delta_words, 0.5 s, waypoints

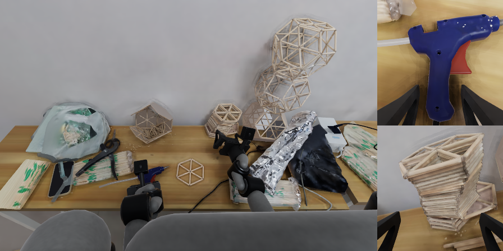R 157 568 497, -17 11 98, 92 38 11, 90. L -145 640 293, -12 82 56, 98 0 20, 47. Base. Camera 658, 0 72 69, 100 0 0

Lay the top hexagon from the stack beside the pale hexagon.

R left 9 down 13 away 35 cw 4 close 1 L right 5 up 19 near 1 tipnear 2 cw 4 open 3
